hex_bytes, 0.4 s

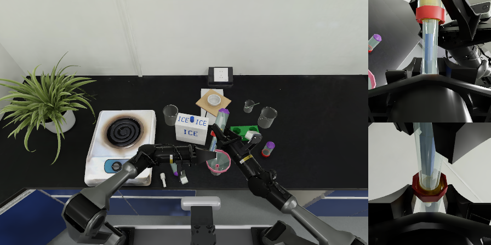R 108 632 416, -51 -6 86, -59 -70 -40, 38. L 83 690 350, 100 6 6, 9 -76 -64, 22. Camera 998, -1 82 57, 100 2 0

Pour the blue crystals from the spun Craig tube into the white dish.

7868687C572D6E6772FFF8228218198027BB968FFF
